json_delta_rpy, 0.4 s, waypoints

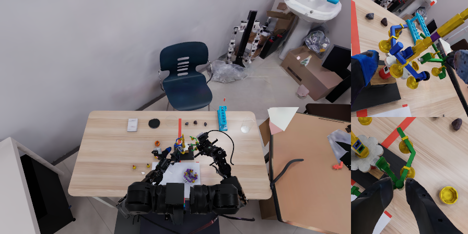R 358 -99 156, 61 42 -67, 60 -80 4, 9. L 329 37 161, 87 -49 -10, -28 -65 71, 79. Camera -139 9 1249, 53 2 -85, 1 -100 -2

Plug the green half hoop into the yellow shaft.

{"right": {"position": {"x": 0.5, "y": 14.9, "z": 1.6}, "rotation": {"roll": 0.2, "pitch": -0.5, "yaw": -0.2}, "grip": 0.00}, "left": {"position": {"x": 0.1, "y": 0.2, "z": 0.3}, "rotation": {"roll": 0.5, "pitch": 0.6, "yaw": 0.1}}}
